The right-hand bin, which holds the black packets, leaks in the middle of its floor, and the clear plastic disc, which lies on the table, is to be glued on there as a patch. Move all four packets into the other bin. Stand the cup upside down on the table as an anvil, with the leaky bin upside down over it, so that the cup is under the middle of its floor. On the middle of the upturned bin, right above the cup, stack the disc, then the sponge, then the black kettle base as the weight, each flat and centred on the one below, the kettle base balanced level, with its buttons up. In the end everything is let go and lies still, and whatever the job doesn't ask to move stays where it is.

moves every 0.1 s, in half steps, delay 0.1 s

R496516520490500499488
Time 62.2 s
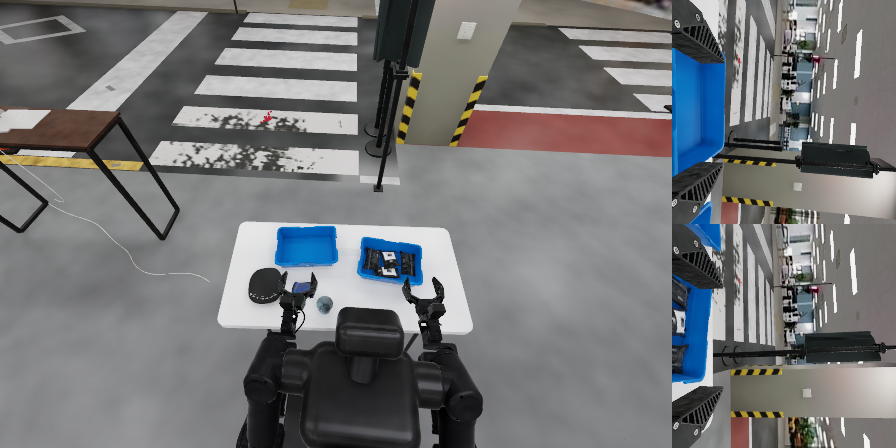C552 R597759385497501600600504503108e592757235 L470769396507498600600495492108e455763248

R489532539482500500488
R479544570472498498490e559524576
R472562591462498497495e570530616
R467558603461496493500
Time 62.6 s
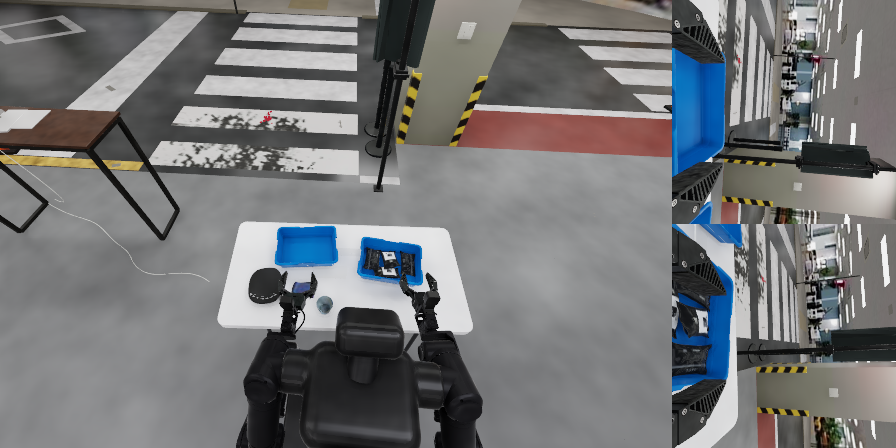C552 R594772397498525597600504501096e596760249 L470769396507498600600495492108e455763248

R467558605460496497500
R470554607460498497500
R472556607460500497500e497492681
R468554611460498497500e491472682
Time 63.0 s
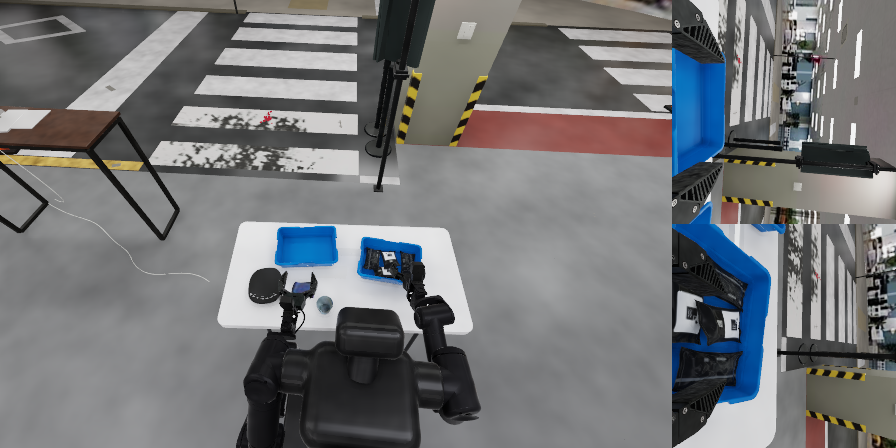C552 R588788417498555584600502501096e598762280 L470769396507498600600495492108e455763248

R474558608460498495500
R475540588470498498500
R478528566478498499500
R492514533488500498500
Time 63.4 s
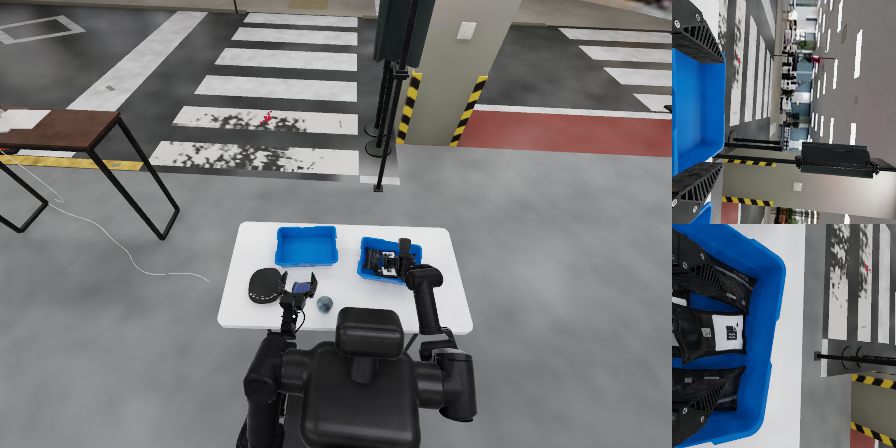C552 R584800433499573568600500502096e595756307 L470769396507498600600495492108e455763248

R495500511e508486519
Re512494503
hold
hold
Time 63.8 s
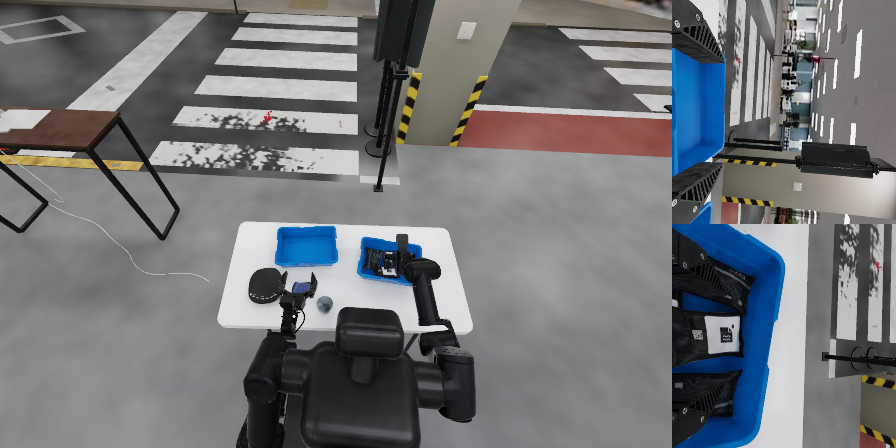C552 R584800435499574567600500502096e595753312 L470769396507498600600495492108e455763248

hold
hold
hold
hold
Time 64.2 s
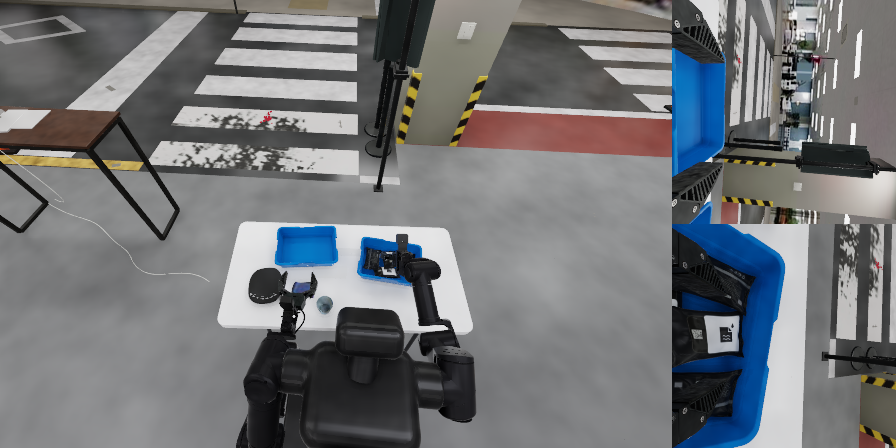C552 R584800435499574567600500502096e595753312 L470769396507498600600495492108e455763248

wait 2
R499516496
R497530492
R498564486 Le457496507
R500584488498498500500e514506484 Le442494509
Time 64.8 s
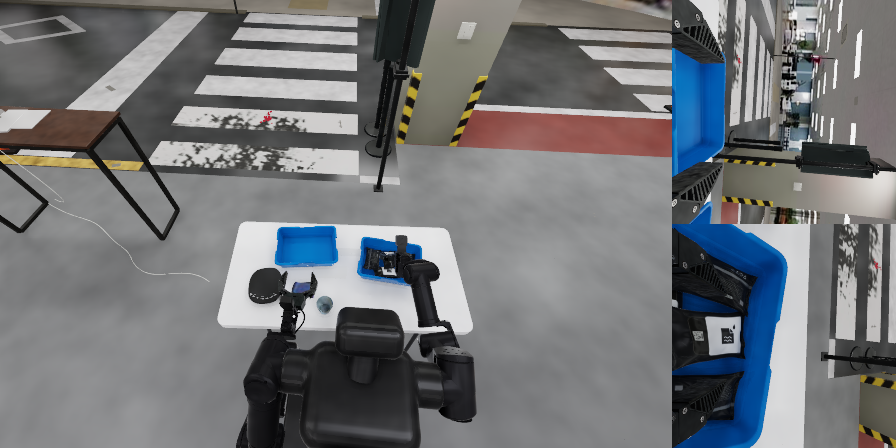C552 R583804435499573568600500502096e596754311 L470769396506498600600494493108e453763248

R500586488e515502490 L506502499
R503576490 L502504498
R499550496 Le444492513
R499534494 Le429490517
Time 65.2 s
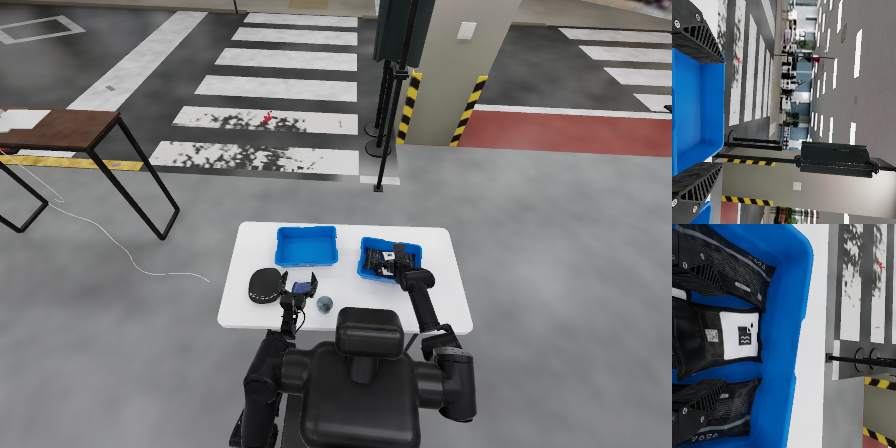C552 R583819433498574567600500503096e597754309 L470769396507498600600494493108e448762249

R498514498500500500460
R498506498500500500460
R498504498498500502460e508496501
R498504498498500502460e508496501
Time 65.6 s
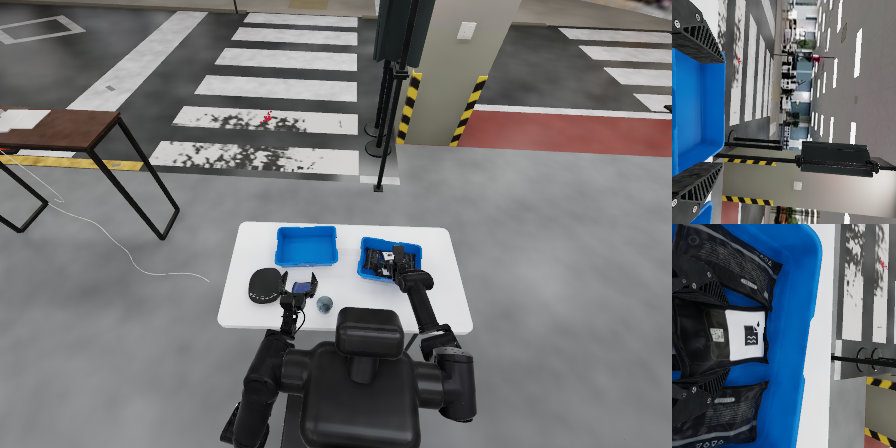C552 R583820434498574567600501502061e597754309 L471769396508498600600495492108e442761250

R500504498500498498460
R501504496500500500460
R499504496498500502460
hold
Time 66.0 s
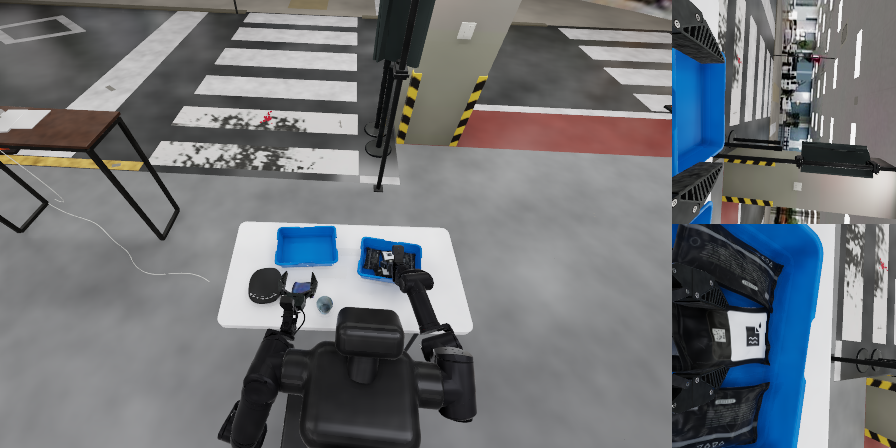C552 R583820433498574567600500503060e597754309 L470769396508498600600495492108e441761251

R500494498 L506500503499504506490
R500484498 L512500503499510510490
R500448500 L525498507499520520491e447488523
R501416504 L535498510500526528495e435486532
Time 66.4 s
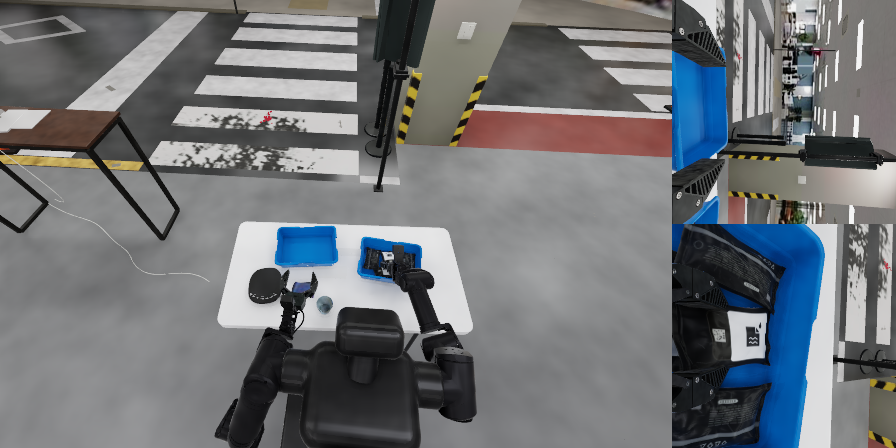C552 R582817432498576565600500503060e598754310 L473770396515500599599503485099e436760253

R499392510506496499490 L543496511500530532500
R491384507508492497490e529484510 L545498510500530532500
R474404501513480492490e542484499 L543496511500530532500
R461428493516468486490 L543498511500530532500
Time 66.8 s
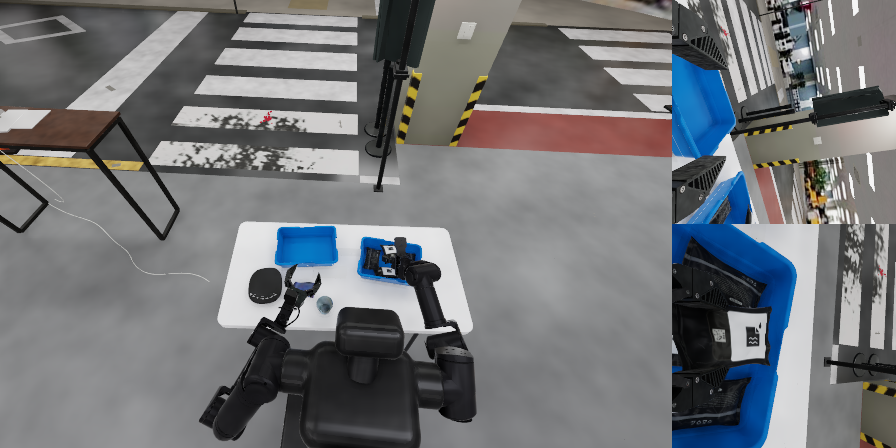C552 R580797432495572569599497510060e604751309 L482771398536507593590525464098e424756261

R440458480516456484490 L543496511502532533500
R433472475519450480490 L543498511500532534500
R431482471521448478490 L541498511500530534500
R425484468521446478490 L545494512500530532500
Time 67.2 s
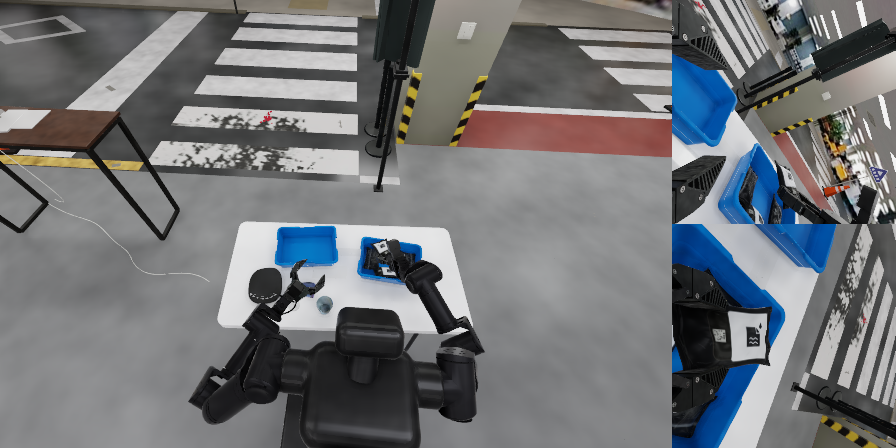C552 R567790428479564574589482541059e615747306 L491772401553519583570544445098e414752273

R427486469519446478490 L545496512500532532500
R427480471521448478490 L545494512502532533500
R427478473521448478490 L541498513500530532500
R425482470519446480490 L541500513500530532500
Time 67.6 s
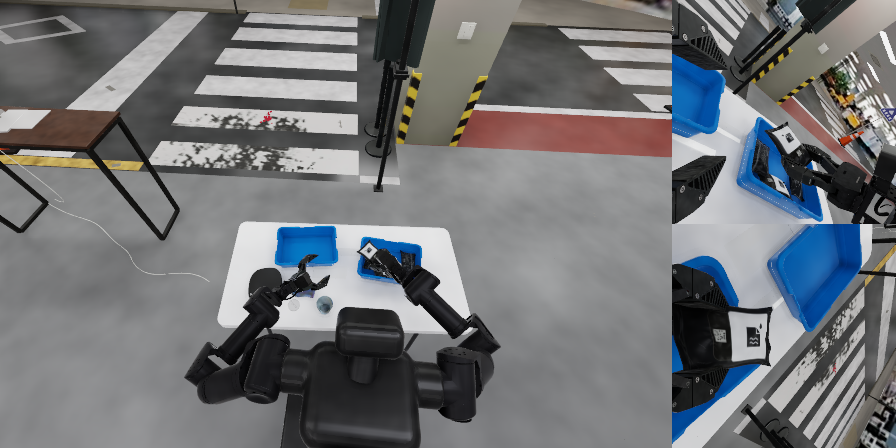C552 R552788421461559571563461567059e625741305 L500773402564534568543557430098e410748288

R427480473521446480490 L540498515502530533500
R431482473521448478490 L542500515500530534500
R429482471521448480490 L541498513500530532500
R429478473521448480490 L538496515500528530500
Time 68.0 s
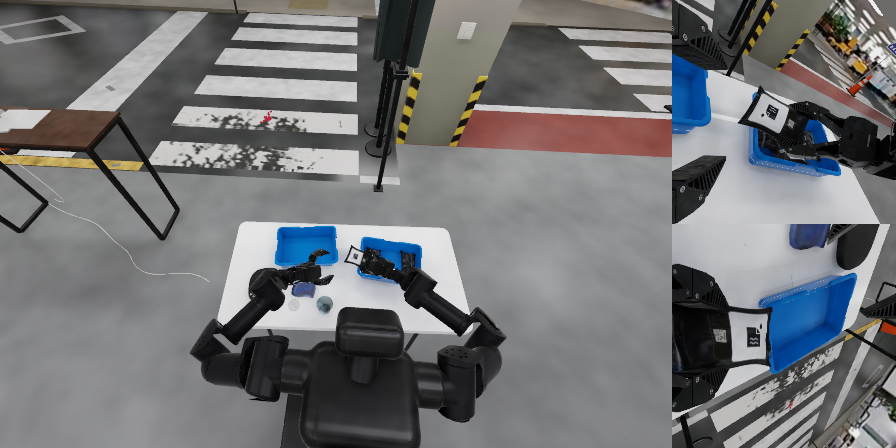C552 R536784415443556560526444578059e628736308 L508774404568551553511564424098e411745303

R448484481516460484490 L529496512501520522500
R461486489511472489490 L521496509500514512500
R478492495505486495490 L509500505499506506500
R490492501 L501500504
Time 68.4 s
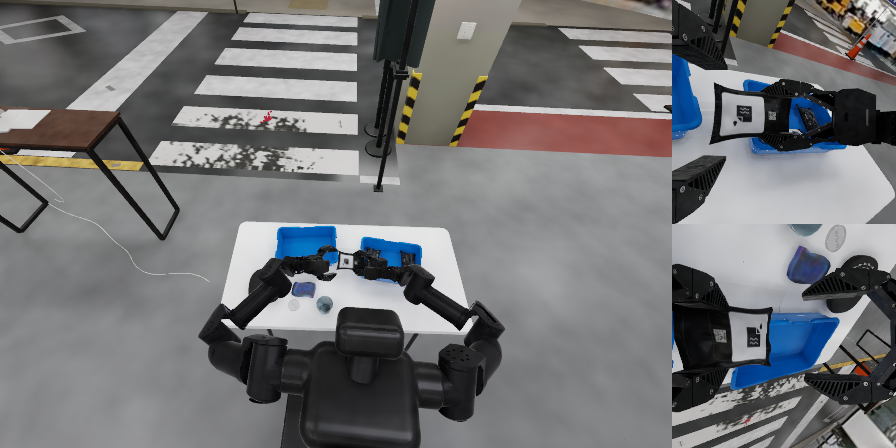C552 R529782412436557551504436577059e627733312 L512774406567559546496564423098e414743312

R496494501e497508496
R496496499e497508496
R496496499
R498494500
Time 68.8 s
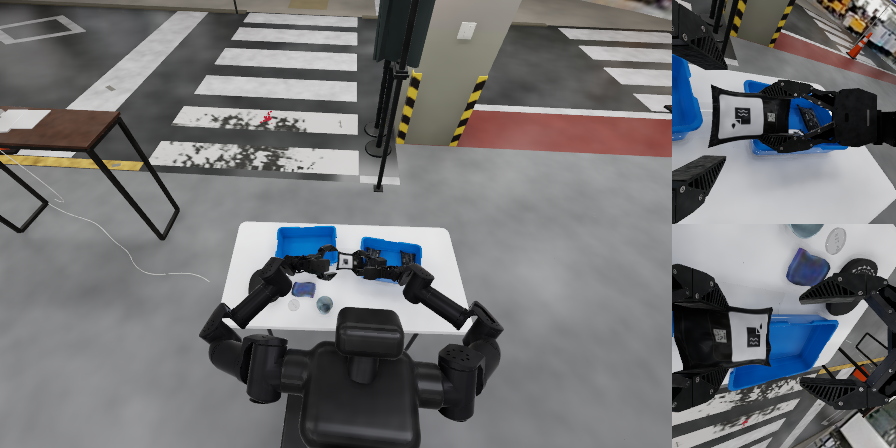C552 R528782412436558551504436577059e627734312 L512774406567559546496564423098e414743313

R498494500
hold
hold
hold
hold
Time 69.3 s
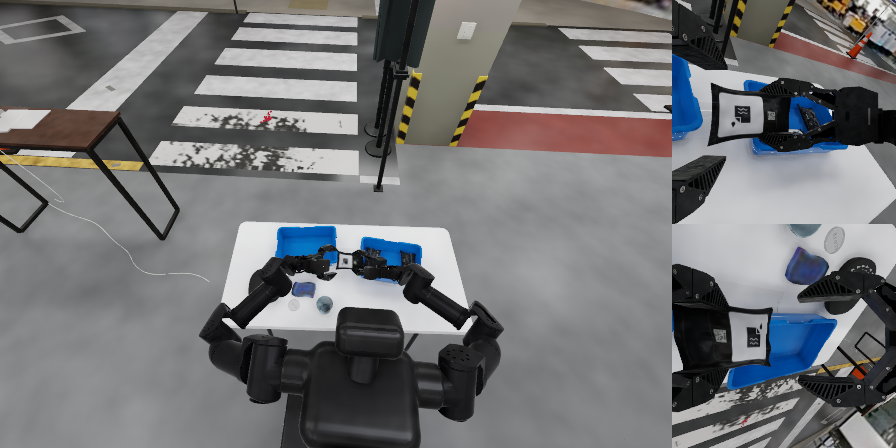C552 R528782412436557551504436577059e627734312 L512774406566559546496564423098e414744313

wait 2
L509508505
L519516512
L531528522
L540534531
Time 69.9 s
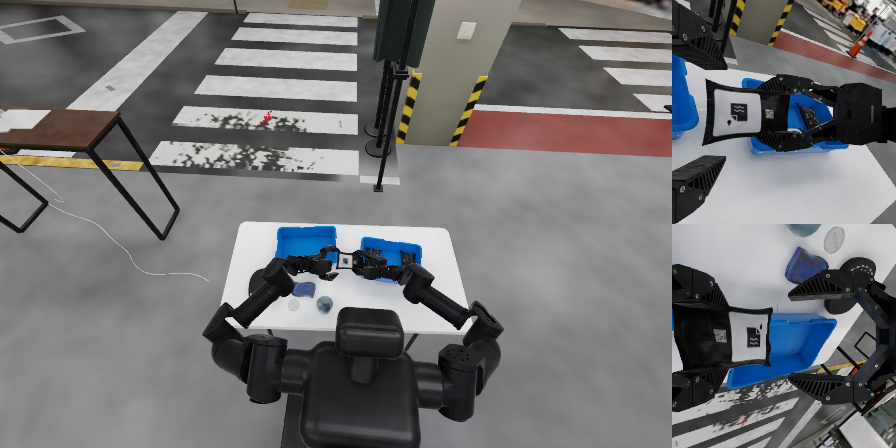C552 R528782412436557551504436577059e627734312 L516777408566559546496564423098e418745315

L535532525
L524522521
L510510513500500500460
L503502506500500498460
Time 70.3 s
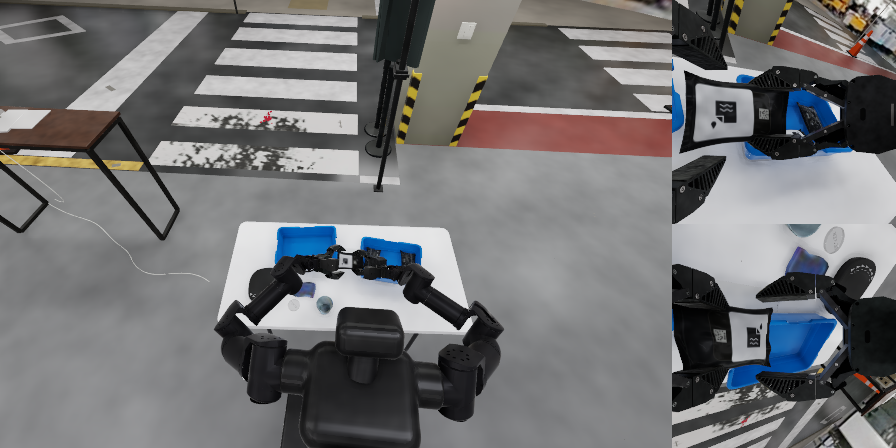C552 R528782412436557551504436577059e627734312 L522782411567559545496564423092e423748318

L498500504500500498460
L498500504500498500460
L498500502500498500460
L498500504500498500460
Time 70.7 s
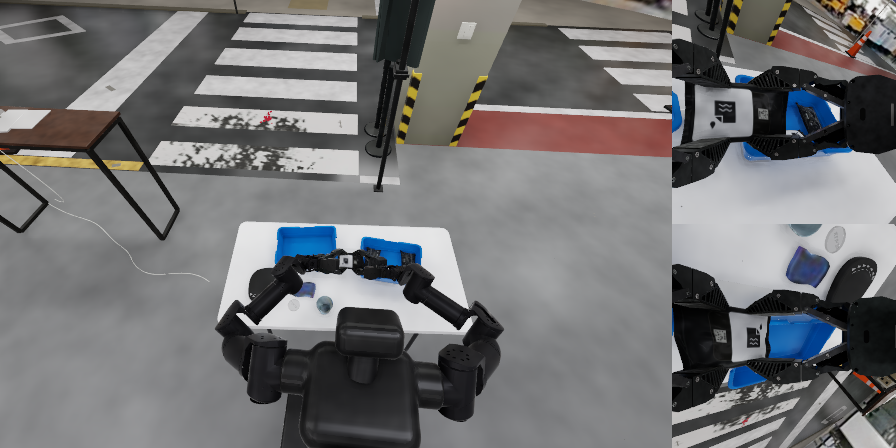C552 R529782412436557551504436577059e627734312 L522782411567559545496564423057e424748318

L498500504500500500460
L498500504500500500460
R498500500500500502532
R498500498500500502532
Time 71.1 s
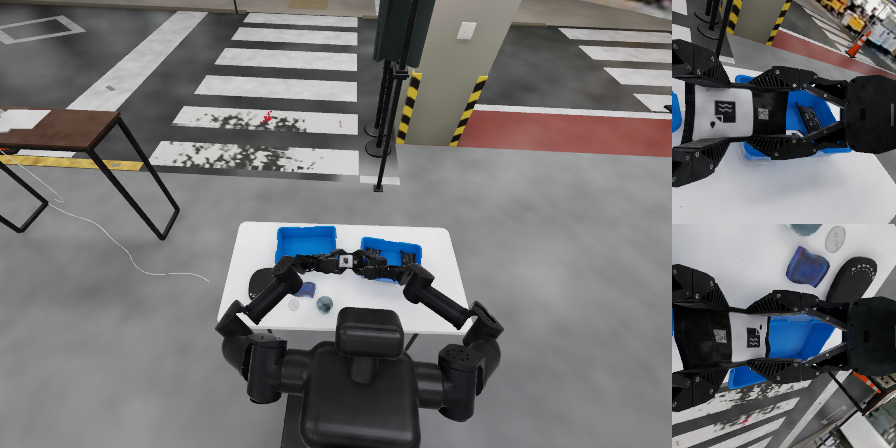C552 R528782412436557551504436577061e627734312 L522782411567559545496564423057e424748318

R498502498500500500527
R506504503500502498512 L502496498
R506504503 L502498498
hold
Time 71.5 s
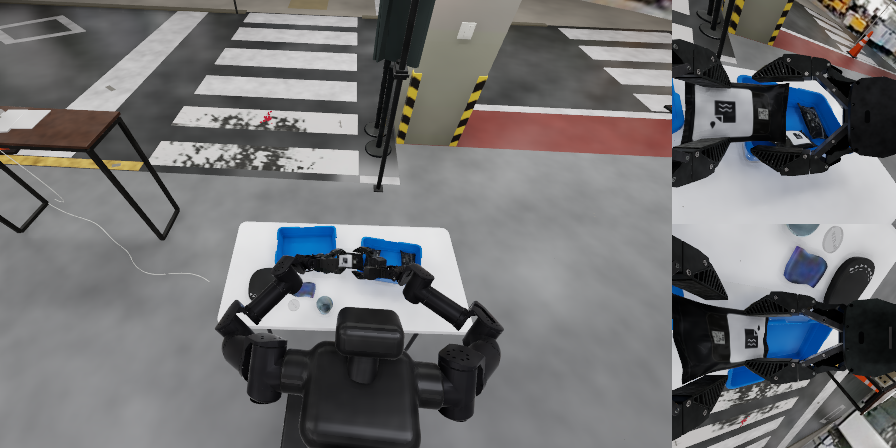C552 R528781412436557551504436577089e627734312 L522782412567559545496564423057e424748318

hold
hold
R518488488
R533474476
R551470482495512507495 L481498506497488496490
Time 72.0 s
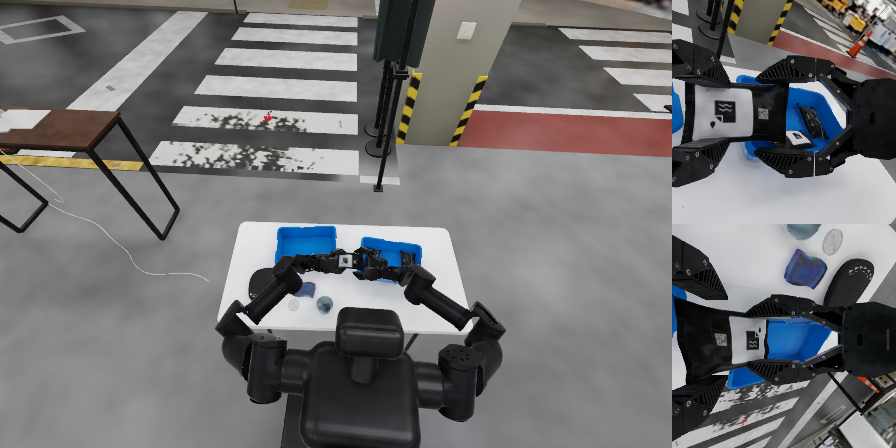C552 R531779409436557551504436577089e629733309 L522782412567559545496564423057e423748317

R556474491490522515495 L460498513493478493490
R549498512483534522500 L427500519485462488490
R538516531480544528500 L404498526482450482490
R529528538478548529500 L396500527482446482490
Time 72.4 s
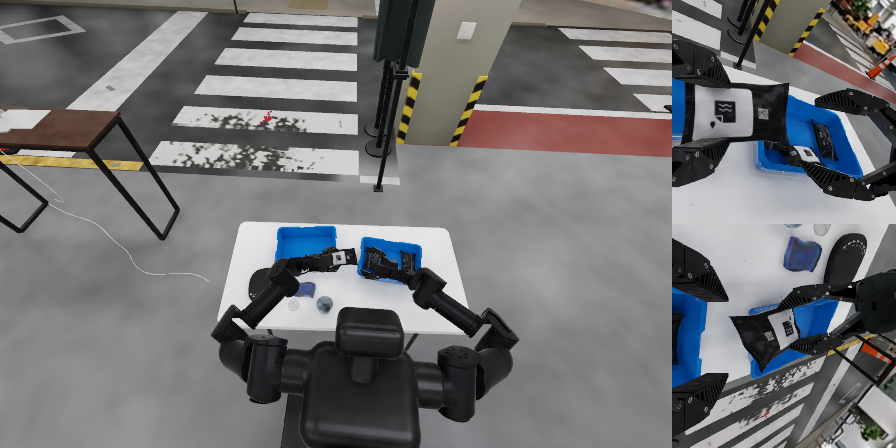C552 R541778412441554561533447578085e632734304 L508781417559558557522556420057e421750312

R527534544476548531500 L396502529480446481490
R526532548476548531500 L404502528480446479490
R528532548476550531500 L405506532482446482490
R528530548478550533500e436556498 L415512534482446482490
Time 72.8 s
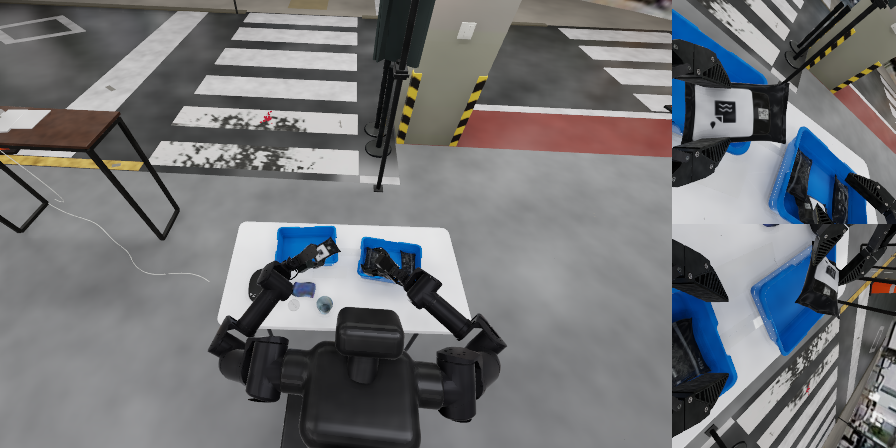C552 R548785421453553570569472567085e624743304 L487782423541560569560540430057e423754306

R528530548478550533500e428554499 L419516536482446480490
R530532546476550533500 L428522539480446479490
R530530548476550533500 L428528543480446481490
R530530548478552533500 L440528547482446480490
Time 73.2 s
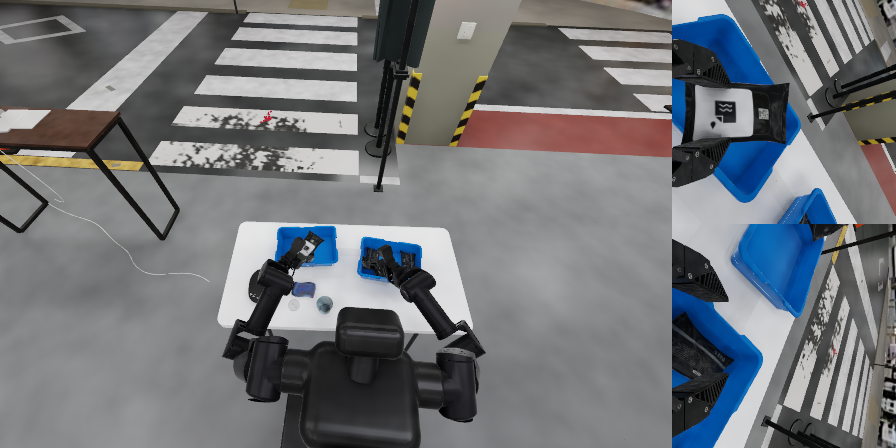C552 R554793431468557576592500539085e610751305 L471786432520566573587522456057e436759309

R528530548478550533500 L442536547480446479490
R520526537481540526500 L446540548480446479490
R516514530487530521500 L446538548482444480490
R506502519495514511500 L459532535484458484490
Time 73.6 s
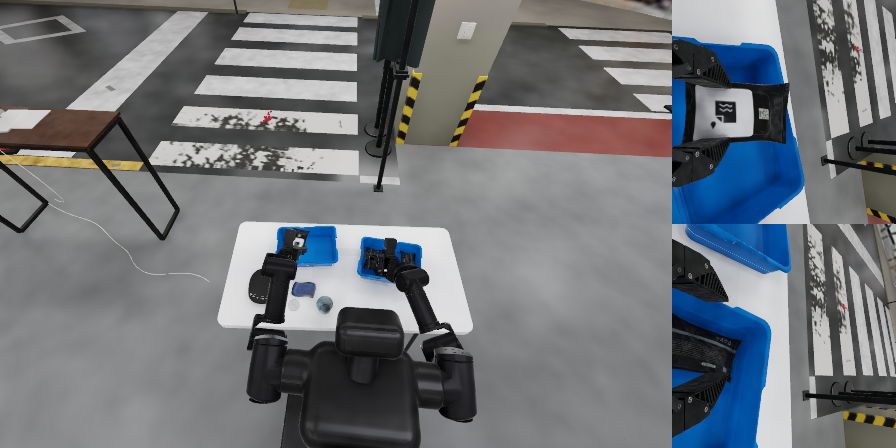C552 R558799438479562575597522509085e598754309 L458794442500573568600506493057e452760318

R505498509e511490509 L472524527488470486490
R501494504e515492506 L484510514495484493490
R506498503 L500504502e495496505
Le488500498
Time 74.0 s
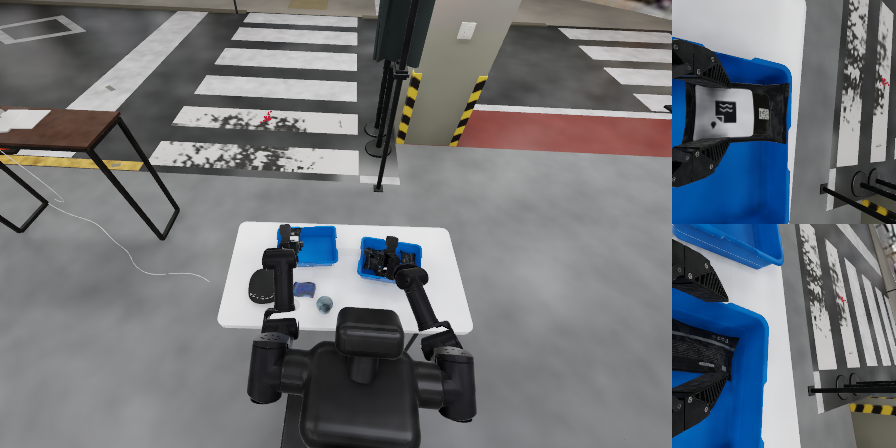C552 R559799439480563575597523507085e597754310 L455796445497576564600499506057e460757325

R500496502 L496504498
L504504499
L502504498
hold
hold
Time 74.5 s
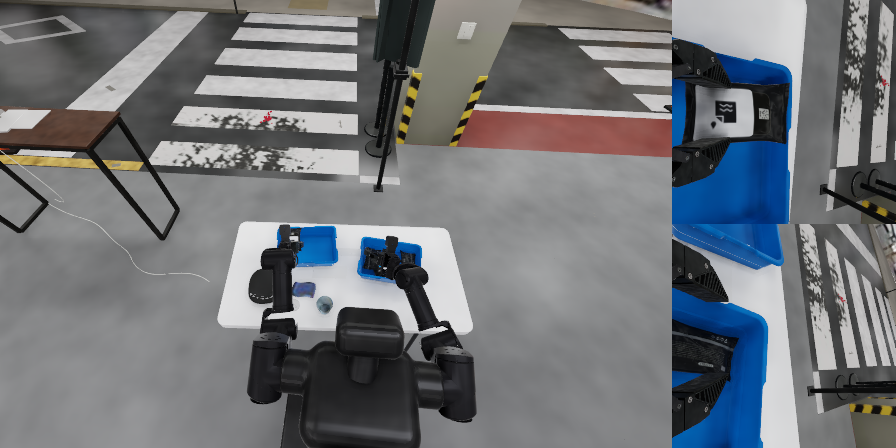C552 R559798439480563575597523507085e597754310 L455797445496577564600500506057e459757325

hold
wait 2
R500516502500504500500 L500510500
R498532502500508500500 L500520498
R494564497498508500500 L502544496
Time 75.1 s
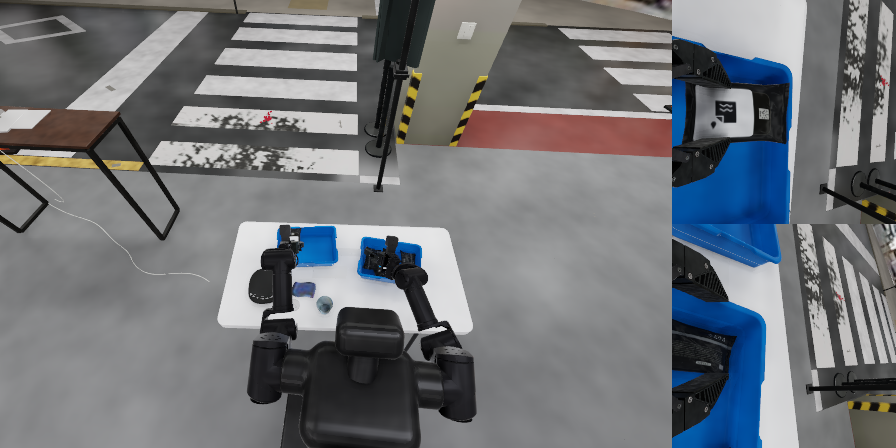C552 R559800440482562577597523504085e596754310 L455799445496576564600500506057e458757324

R493586493498506500500 L505560495e480510483
R495588491e494500501 L505570491498502500490e474510483
R495578491e499496506 L493570493
R507550495497506494500 L501560496
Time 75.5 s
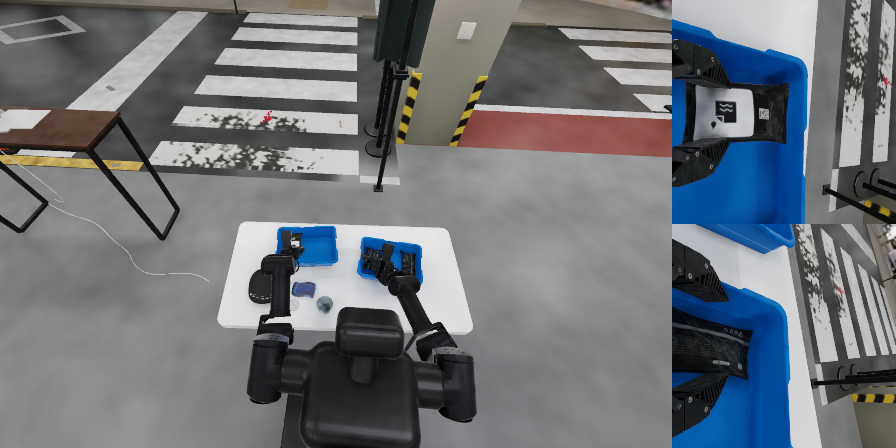C552 R558816440484562577597523501085e592755310 L455811445496576565600500505057e456759321

R507532493495512489500 L503552494
R501514490496518485500 L500538498
R508508487495522479500 L502530498e478498499
R502504488496518483500e486494512 L502518498e474496501
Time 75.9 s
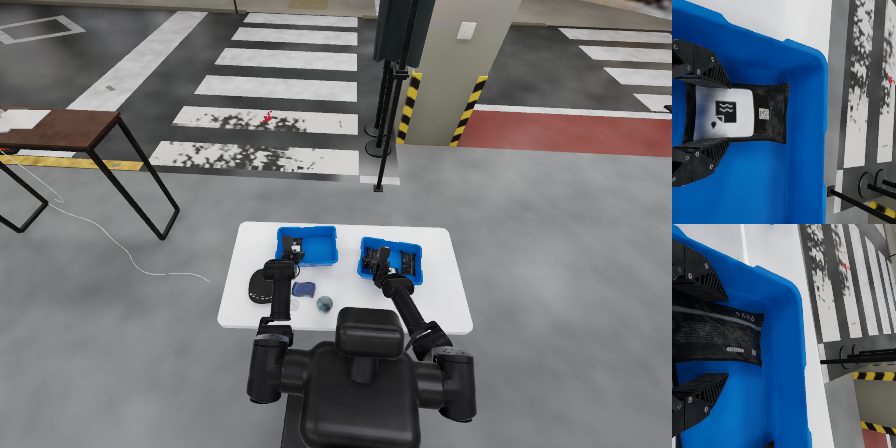C552 R562819438503566575599511487085e589755311 L456819445497576564600499505057e455759320

R499506490497512490500e496490516 L494512497
R502502496499504492460 L501510496498500500520
R498502498498500498460 L501508496498500500520
R498502500500500500460 L501508496498500500517
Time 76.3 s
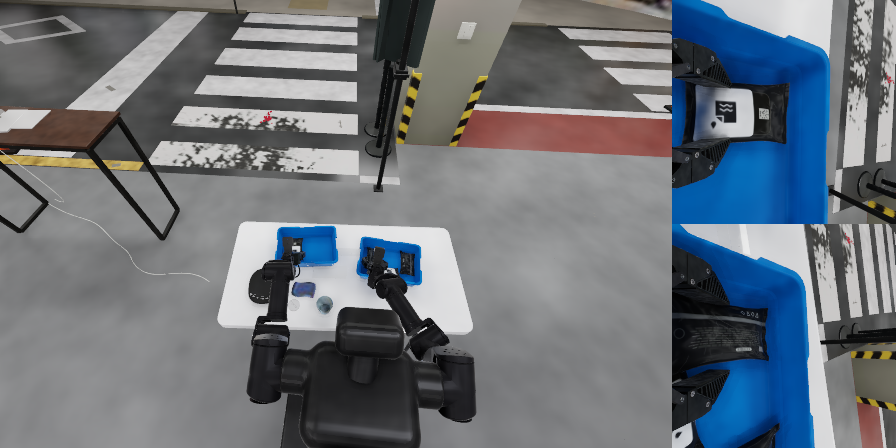C552 R562820437510566574598506481060e587754313 L455820445497576565600500505068e453759320

R498502500500500500460 L501504496498500500508
R498504498498500500460
R498504498498500500460
R498504498500500500460
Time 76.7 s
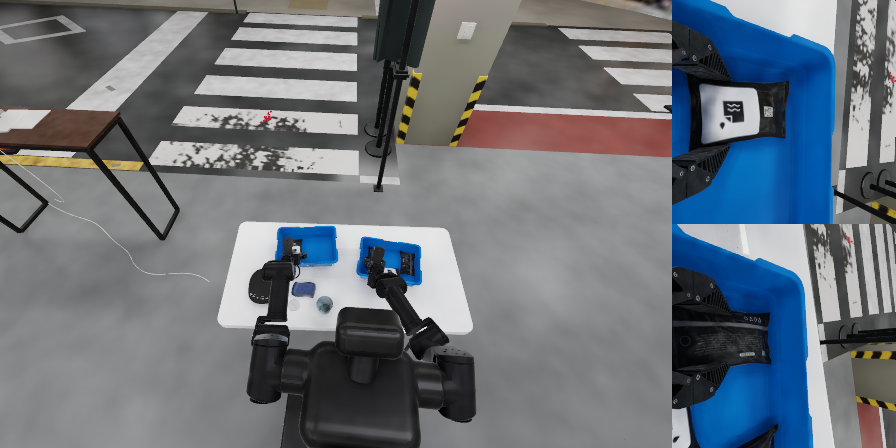C552 R562820437510566574598506481056e587754313 L455821444497577564600500505076e453759320

R498504498
R500492498 L500474498
R500482498 L501450496
R502440500 L499410494
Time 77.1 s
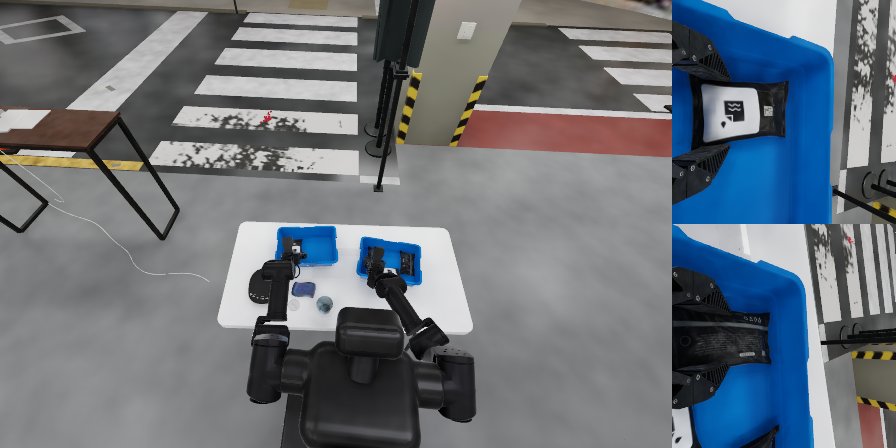C552 R561819436510567574598506482056e588754313 L456816443497577563600500505076e451759320

R503404504e539488507 L500388488502502500500e475494503
R497386506506492497490e551484509 L510386487508512503522e460494497
R494388503509482491490 L512402481511520509522
R479416491514470488490 L540434469513532512517
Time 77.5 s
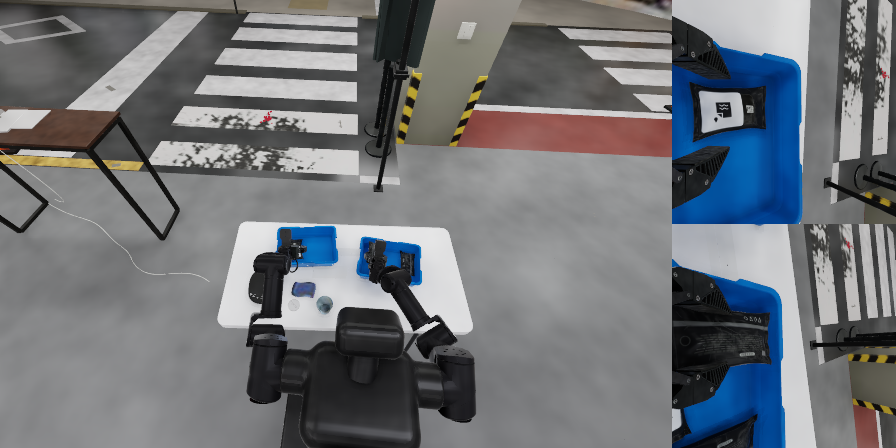C552 R560800435507566575599504487056e596752313 L458795440500575566600502498091e445758318

R470436484516460484490 L553452464516544516507
R465464471517450478490 L562472457518552520500
R462472469519446476490 L568478456518554520500
R462480467519446474490 L573486451518556520500
